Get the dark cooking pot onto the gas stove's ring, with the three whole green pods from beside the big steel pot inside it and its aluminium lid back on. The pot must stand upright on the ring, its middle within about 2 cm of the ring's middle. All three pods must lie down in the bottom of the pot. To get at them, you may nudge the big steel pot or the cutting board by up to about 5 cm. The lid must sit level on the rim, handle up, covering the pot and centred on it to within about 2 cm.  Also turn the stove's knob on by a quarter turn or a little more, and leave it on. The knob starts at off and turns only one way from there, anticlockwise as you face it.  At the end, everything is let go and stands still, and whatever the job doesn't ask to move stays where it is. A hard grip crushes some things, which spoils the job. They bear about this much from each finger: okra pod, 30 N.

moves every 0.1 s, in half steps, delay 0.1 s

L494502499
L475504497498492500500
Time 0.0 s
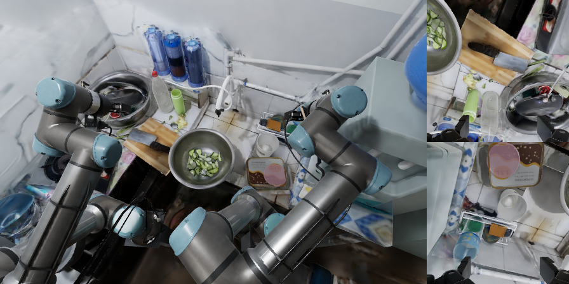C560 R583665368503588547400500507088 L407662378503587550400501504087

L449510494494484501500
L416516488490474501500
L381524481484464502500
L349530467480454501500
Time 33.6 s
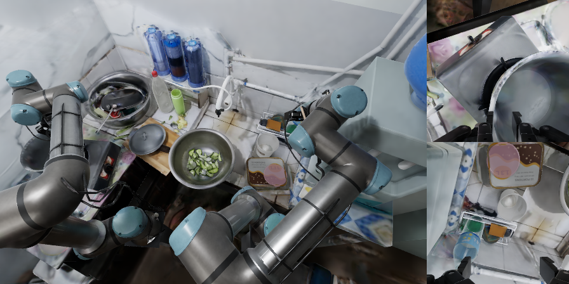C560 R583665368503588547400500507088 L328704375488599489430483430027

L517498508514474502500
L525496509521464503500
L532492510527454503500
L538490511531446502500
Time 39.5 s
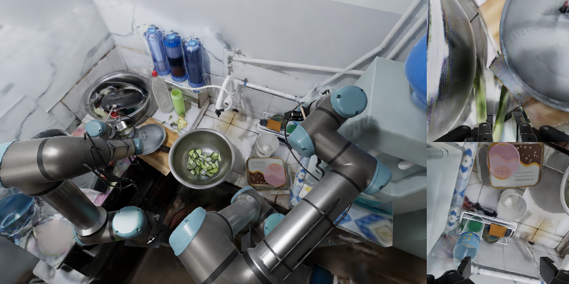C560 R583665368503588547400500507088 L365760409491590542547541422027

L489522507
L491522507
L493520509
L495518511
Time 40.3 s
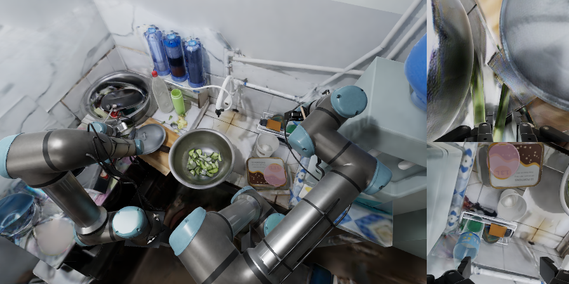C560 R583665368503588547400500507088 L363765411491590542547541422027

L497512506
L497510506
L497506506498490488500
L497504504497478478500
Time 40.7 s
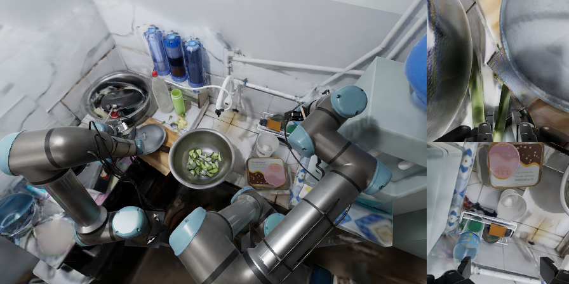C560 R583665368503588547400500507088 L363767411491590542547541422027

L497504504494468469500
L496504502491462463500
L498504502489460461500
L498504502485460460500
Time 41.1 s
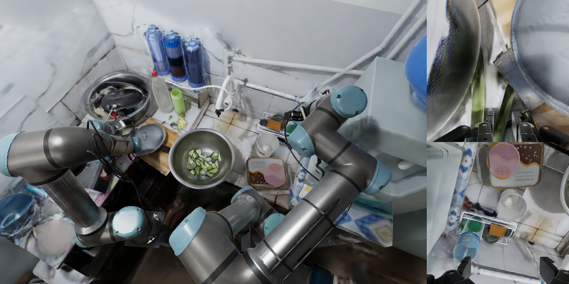C560 R583665368503588547400500507088 L363767412498592539562532428027

L502504500486464468500
L504502498487466473500
L504502498489468479500
L504502498492474485500
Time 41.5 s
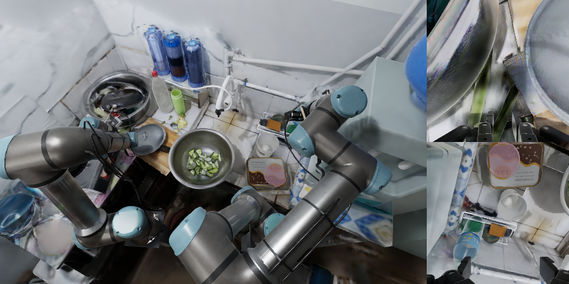C560 R583665368503588547400500507088 L363768412505594534575519437027

L504500498495478491493
L504500498495482493493
L505500495497482494493
L507500495498482496490
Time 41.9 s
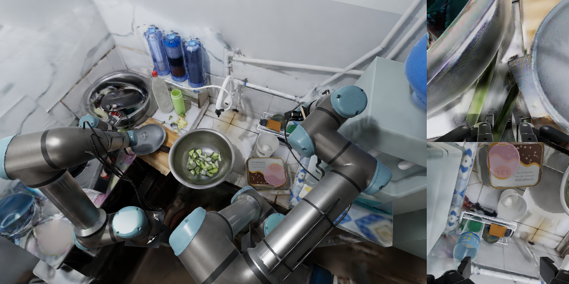C560 R583665368503588547400500507088 L364768411506595532582514444024

L507498495498482498500
L500500500500500500500
hold
L498498500
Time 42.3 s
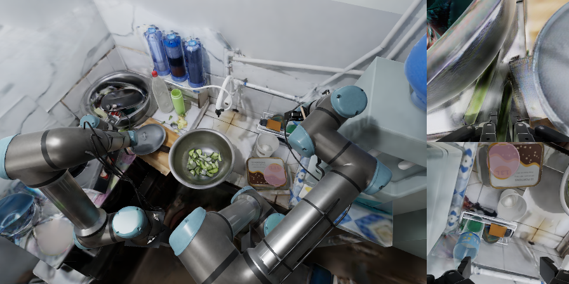C560 R583665368503588547400500507088 L364768411505595532584513447018

L498492500
L498490500
L498490500
L498490500
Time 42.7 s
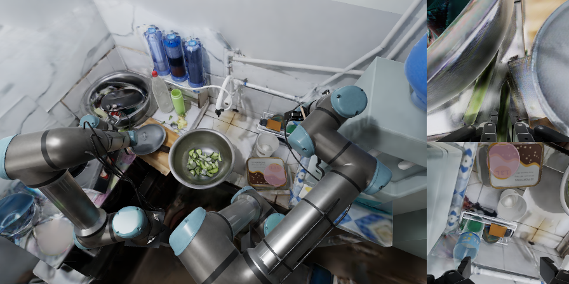C560 R583665368503588547400500507088 L364768411506595531582513445018

L498490502
L498490502
L498492502
L498494502
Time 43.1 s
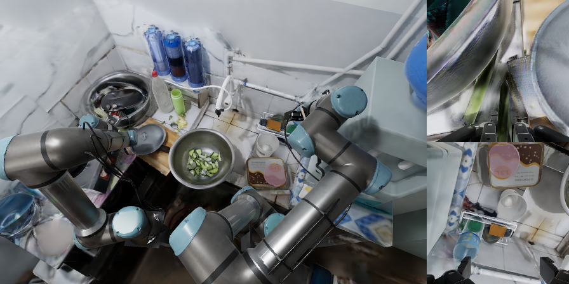C560 R583665368503588547400500507088 L364767411506595531582513445018

L498496502
hold
hold
hold
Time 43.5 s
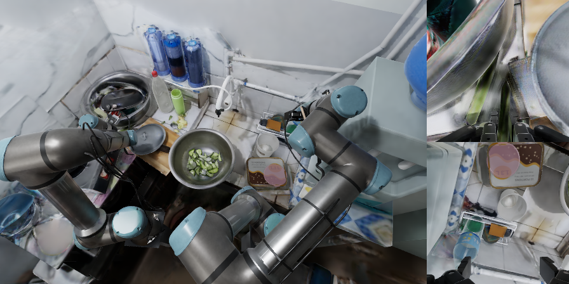C560 R583665368503588547400500507088 L364767411506595532582514445018

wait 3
L502504498
L502506498498498498500
L504506498
L504506498
L505508495
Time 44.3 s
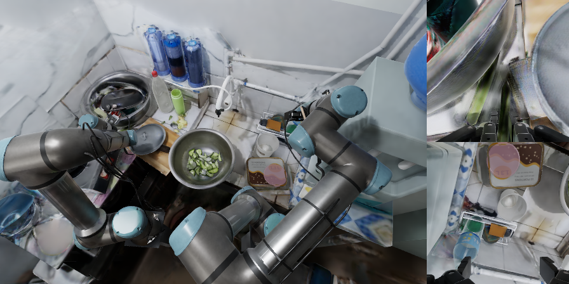C560 R583665368503588547400500507088 L364767411506595532583513445018

L506508497
L505510495
L505510495
L503510496
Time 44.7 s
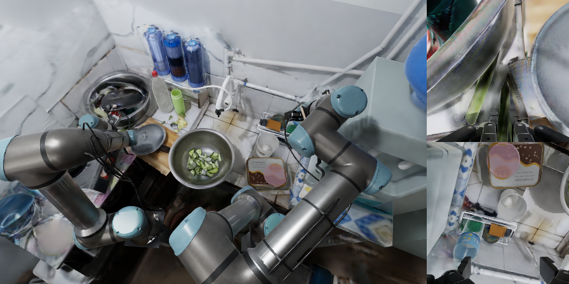C560 R583665368503588547400500507088 L364767411506595532583513446018

L504508498
L504508498
L504506498
L502504498
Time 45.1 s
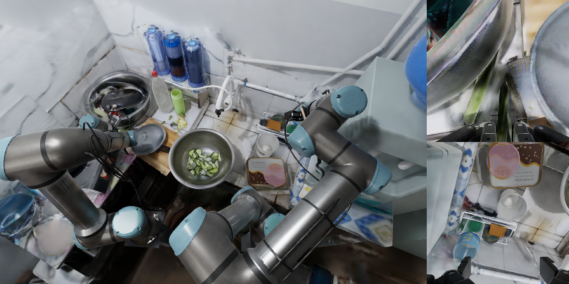C560 R583665368503588547400500507088 L365768411506595532583513445018

hold
hold
L500500500498500500493
L500500500498500500493
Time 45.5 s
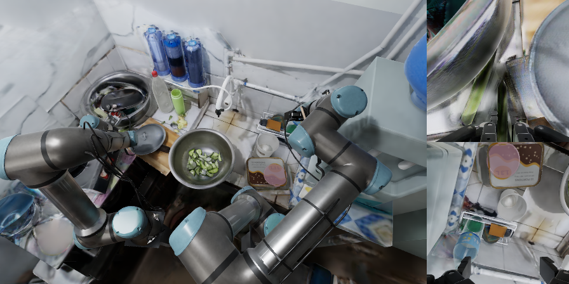C560 R583665368503588547400500507088 L365768410506595531583512445018

L500500500498500500493
hold
hold
hold
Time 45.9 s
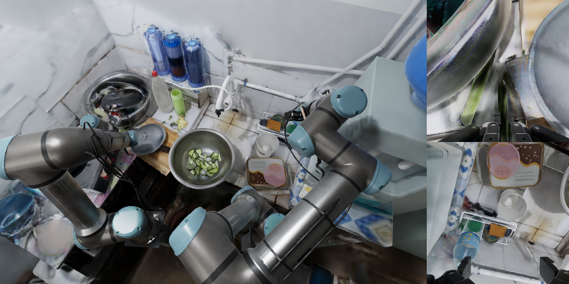C560 R583665368503588547400500507088 L365768410506595530583512445010

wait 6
L514468496
L529436492
L532402486
L530372482
L513354476
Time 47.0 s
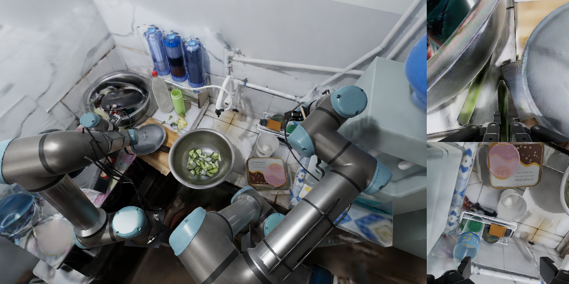C560 R583665368503588547400500507088 L368761409506595530583511445010

L496342472
L484334472
L476332469
L474326471
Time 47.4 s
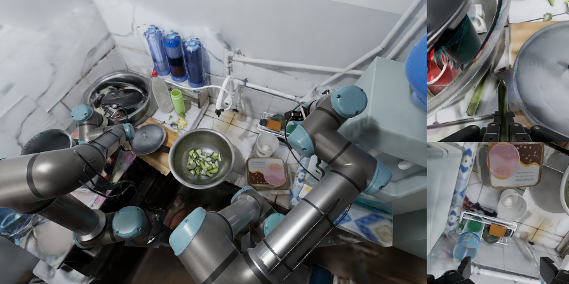C560 R583665368503588547400500507088 L368743406506595529583511445010

L477322475
L484362482
L469366476504498501500
L454368468504494501500
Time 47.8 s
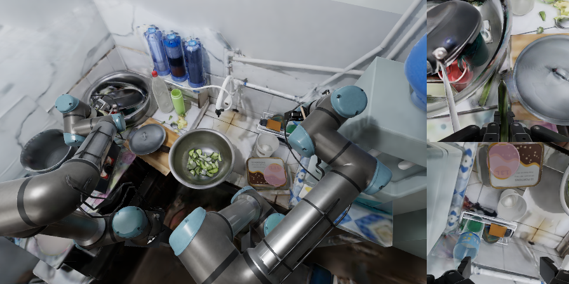C560 R583665368503588547400500507087 L365725403506595529583511445010

L434372458504488503500
L421376449505482505500
L406382439503478508500
L393384431503476508500
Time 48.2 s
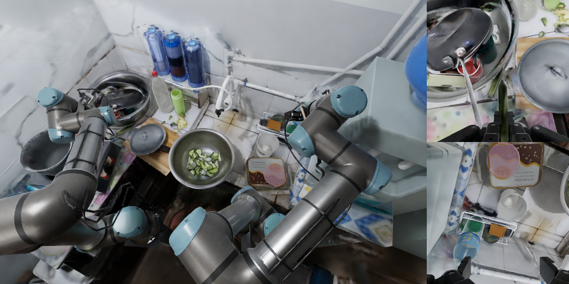C560 R583665368503588547400500507087 L357711398504595531585513450010

L386386426503474510500
L379386422503474510500
L408412439503480508500
L406412439503480508500
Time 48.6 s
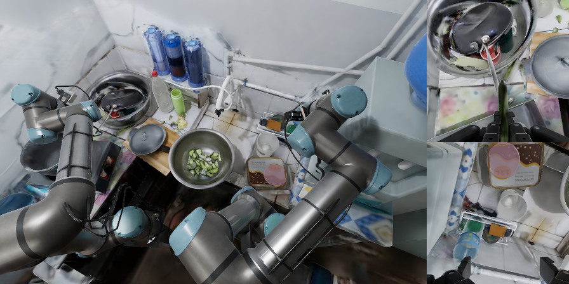C560 R583665368503588547400500507087 L344699390497595531590516459010

L403410438503478508500
L394402431505476507500
L386394426505474507500
L381390420505474509500
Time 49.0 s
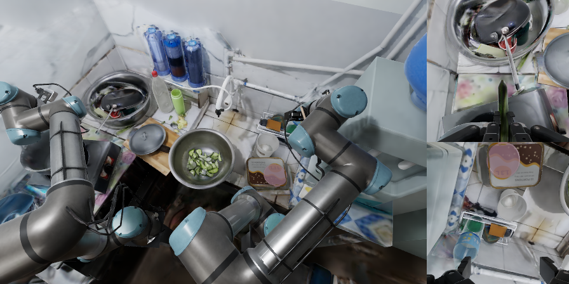C560 R583665368503588547400500507087 L332689383492595531593519467010

L407412437503480508500
L407412437503480508500
L405412435503480508500
L394406431503478508500
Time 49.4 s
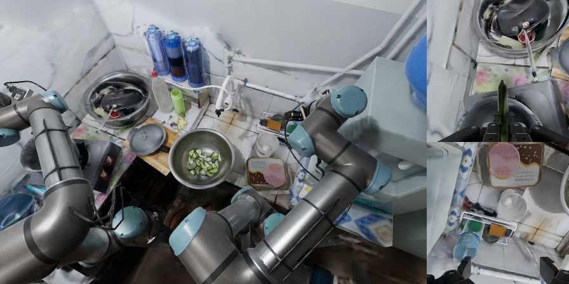C560 R583665368503588547400500507087 L320678375486594532595522476010

L386402426503476508500
L379396422503474508500
L408420439501480506500
L436444458501486506500
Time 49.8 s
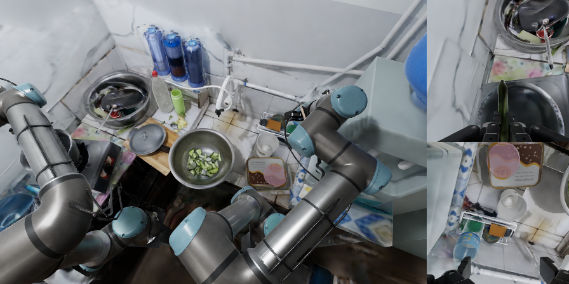C560 R583665368503588547400500507087 L307666366480593531596525486010

L463468474501492504500
L480482486
L489490491
L495494495
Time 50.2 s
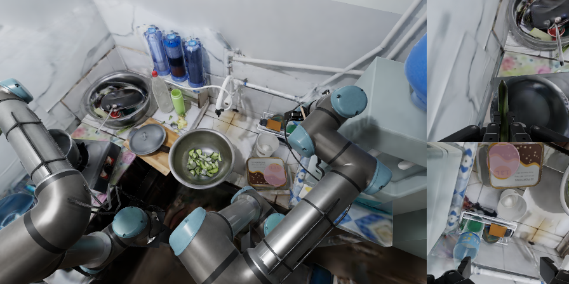C560 R583665368503588547400500507087 L303663363478593530596527489010

L498496496
hold
hold
hold
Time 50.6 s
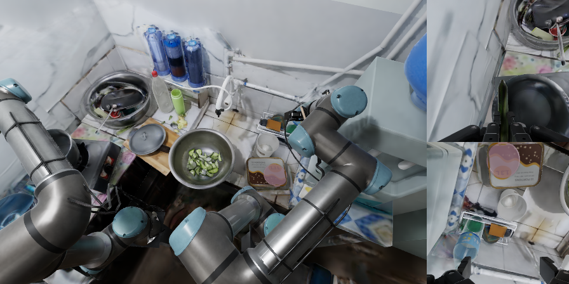C560 R583665368503588547400500507087 L302662363477593530596527489010

hold
L499512504
L490544513
L481594523
L472650532
L468706532
L473748528
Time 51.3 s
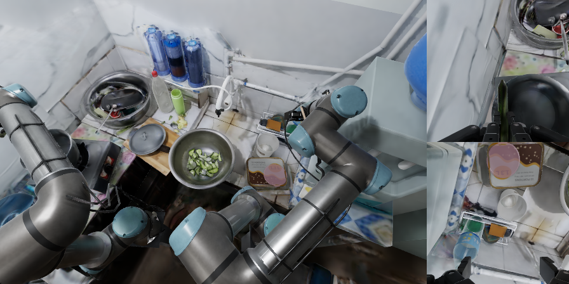C560 R583665368503588547400500507087 L299674366477592531596527489010

L482702518
L493718505
L505724491
L518734480
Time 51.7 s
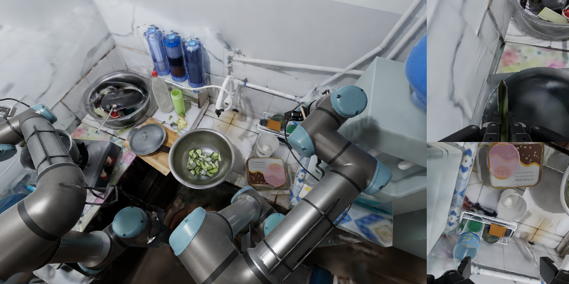C560 R583665368503588547400500507087 L297701368477592531596527489010

L528728468
L534700463
L530652466
L523600475
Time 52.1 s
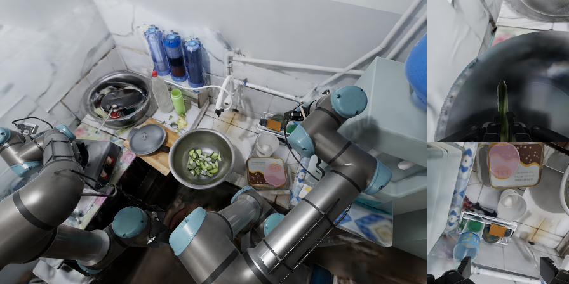C560 R583665368503588547400500507087 L300727364477592531596527489010

L514560484
L509532491
L503518496
L502510498
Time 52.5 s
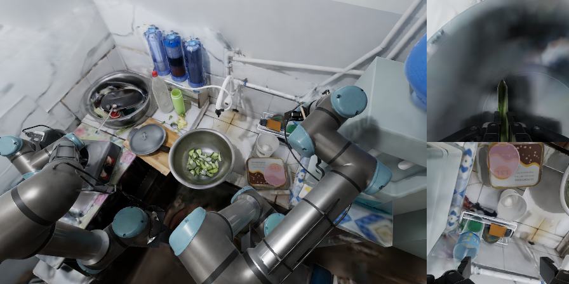C560 R583665368503588547400500507087 L301733363477592531596527489010

L502506500
L502504500
hold
hold
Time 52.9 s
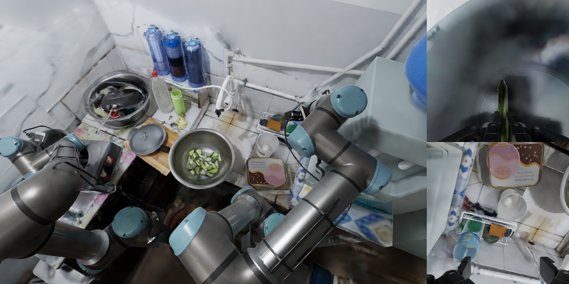C560 R583665368503588547400500507087 L302734362477593530596527489010

hold
hold
L500500500500500500517
L500500500500500500517
L500500500500500500517
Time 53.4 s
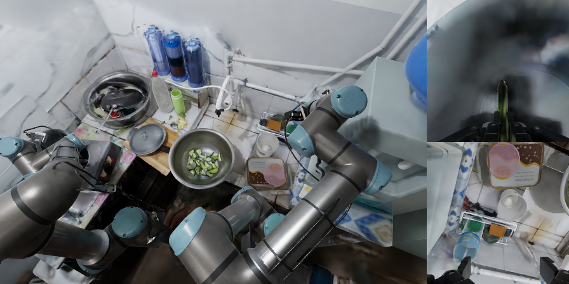C560 R583665368503588547400500507087 L302734362477593530596527489010

L500500500500500500517
L500500500500500500509
hold
hold
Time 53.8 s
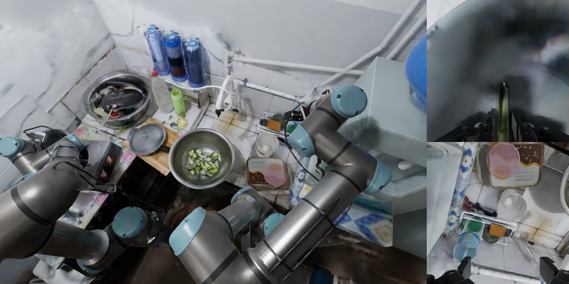C560 R583665368503588547400500507087 L302734362477593530596527489028

hold
hold
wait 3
L500454500
L500408500
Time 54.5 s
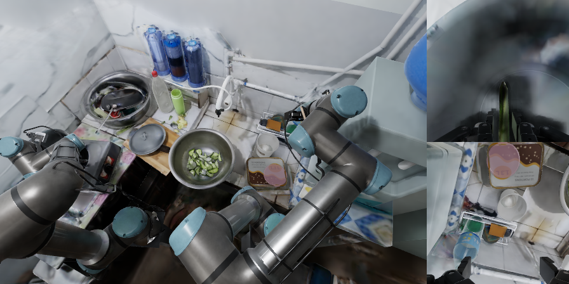C560 R583665368503588547400500507087 L302734362478593530596526489028

L500364502
L498330502
L500316500
L500354500
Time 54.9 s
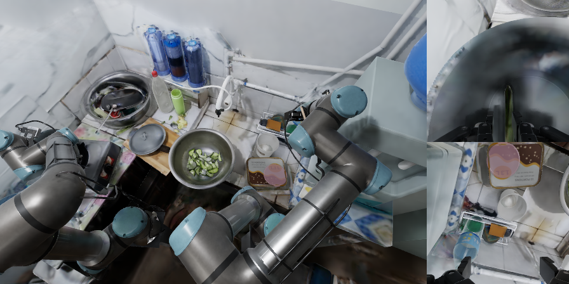C560 R583665368503588547400500507087 L302719363478593530596526489028

L502352498
L502392498
L502422498
L502452498
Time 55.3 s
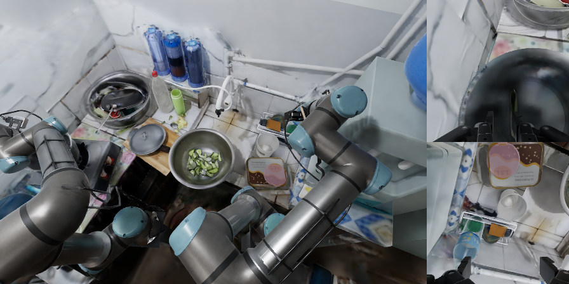C560 R583665368503588547400500507087 L302704363478593530596526489028

L500472500
L500482500
L500488500
L500494500
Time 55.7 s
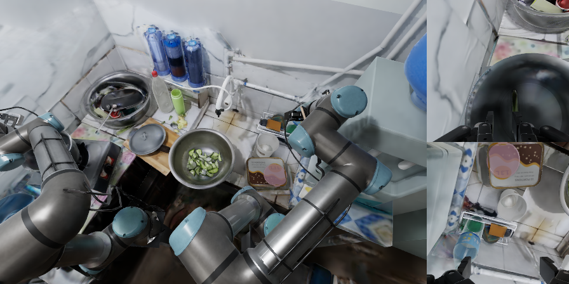C560 R583665368503588547400500507087 L302701363478593530596527489028

hold
hold
hold
L500504500
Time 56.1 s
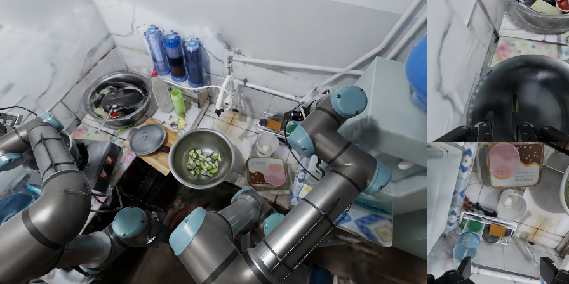C560 R583665368503588547400500507087 L302700363477593530596527489028

L500504500
L500504500
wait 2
L513502504
L549502518506500499500
L603502533512498497500
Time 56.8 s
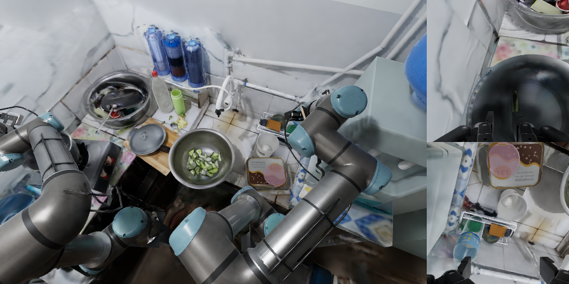C560 R583665368503588547400500507087 L303701363478593530596527489028

L665502546520496496500
L722508549525496493500
L765522541531494488500
L713520528525496489500
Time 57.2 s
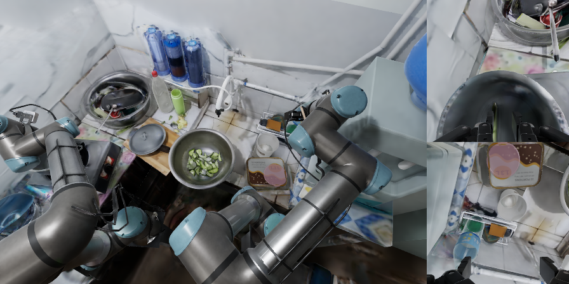C560 R583665368503588547400500507087 L324701369479590538596525493028

L725536512528496484500
L729552495530496480500
L740570482533496474500
L734584468532496470500
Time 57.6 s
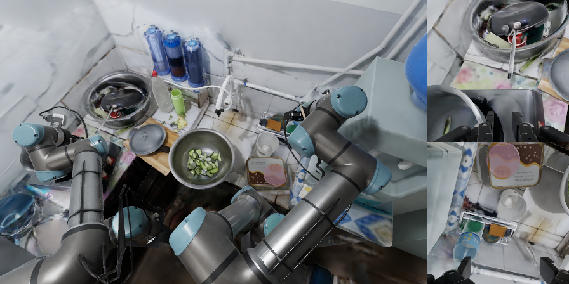C560 R583665368503588547400500507087 L352706370484586548598519497028

L709588462530498468500
L670584460525498471500
L623568468519500477500
L578546478512500484500
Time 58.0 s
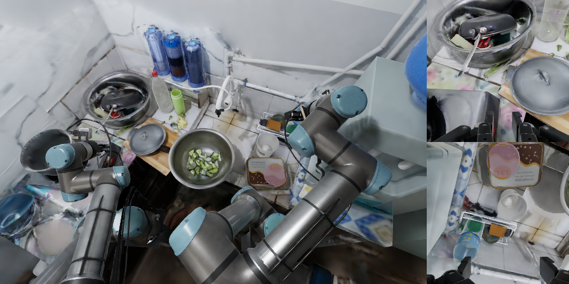C560 R583665368503588547400500507087 L376716366494581558600507500028

L543526487507500491500
L521512493503500496500
L510504497
L504500498
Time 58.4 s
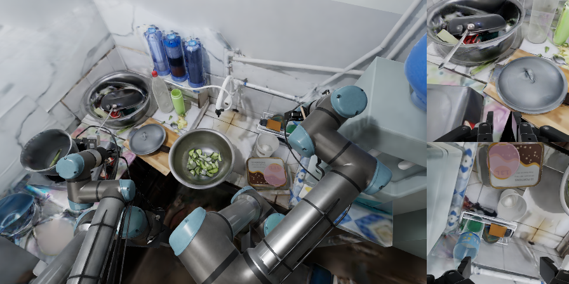C560 R583665368503588547400500507087 L381720364497580560600503500028

L502500500
hold
hold
hold
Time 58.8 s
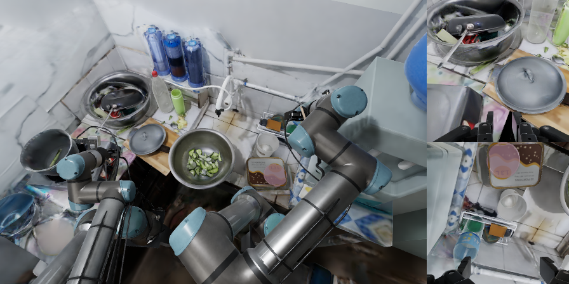C560 R583665368503588547400500507087 L382720364497580560600503500028

hold
L499498504
L498498516
L494500535
L491504558
L486512580
L483520603
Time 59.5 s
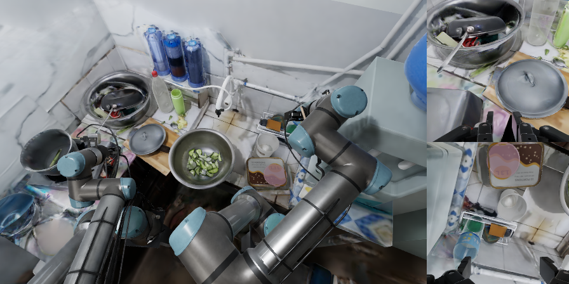C560 R583665368503588547400500507087 L381720369497579561600503500028

L477534622
L471550637
L466570647
L462590650
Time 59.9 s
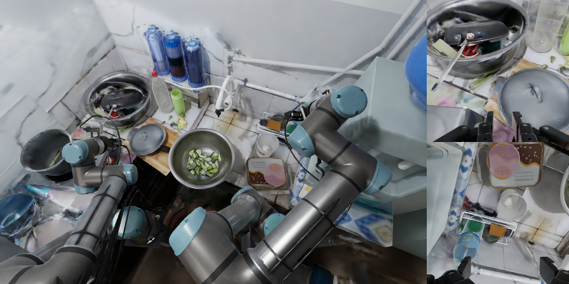C560 R583665368503588547400500507087 L378723384497579561600503500028

L458612648
L457628638
L455642627
L457648610
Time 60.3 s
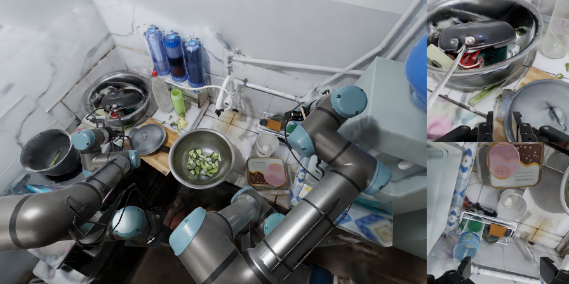C560 R583665368503588547400500507087 L374736401497580561600503500028

L459646592
L465636571
L470618552
L478590535
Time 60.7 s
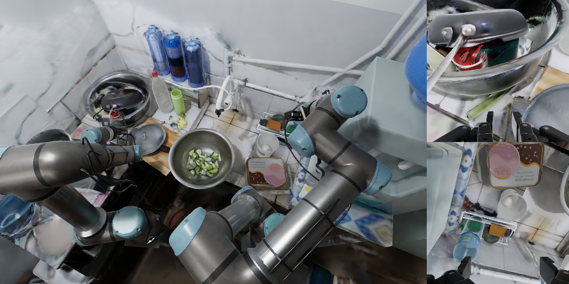C560 R583665368503588547400500507087 L369752412497580561600503500028

L485562522
L491538511
L495522505
L496514502
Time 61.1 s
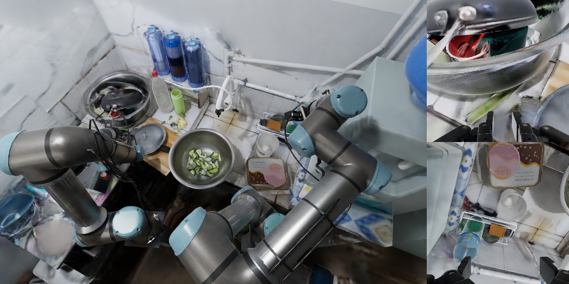C560 R583665368503588547400500507087 L367759415497580561600503500028

L498508500
L498506500
L500506500
L500504500
